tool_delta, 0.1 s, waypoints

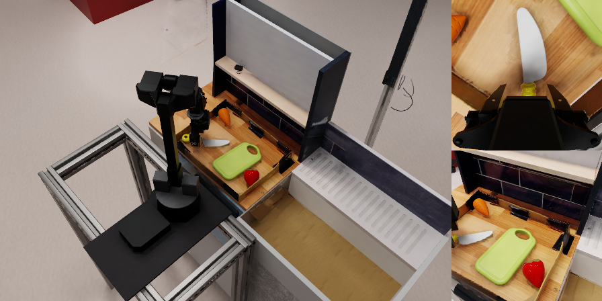R -75 872 732, 1 100 3, -13 3 -99, 45. Camera 892, 0 79 62, 100 0 0

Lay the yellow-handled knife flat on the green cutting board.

R499503504497500500455
